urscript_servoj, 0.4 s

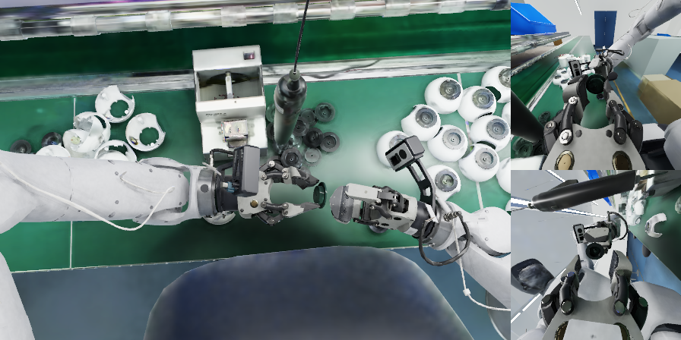R joints -100 -20 68 -113 69 -27 47, 293 -134 172, 32 93 20, -11 25 -96, 54. L joints 163 73 -122 -101 15 -8 65, 296 -86 187, -9 -99 11, -100 10 1, 26. Camera 185 10 904, 21 -1 -98, -7 -100 0
servoj([-1.7388, -0.3492, 1.1852, -1.9792, 1.1994, -0.4756, 0.8150]) # right
rq_move(140) # right
servoj([2.8396, 1.2703, -2.1264, -1.7604, 0.2663, -0.1333, 1.1373]) # left
rq_move(201) # left

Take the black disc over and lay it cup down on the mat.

servoj([-1.7366, -0.3553, 1.1796, -1.9881, 1.1891, -0.4722, 0.8027]) # right
rq_move(138) # right
servoj([2.8263, 1.2885, -2.1100, -1.7590, 0.2554, -0.1282, 1.1470]) # left
rq_move(223) # left
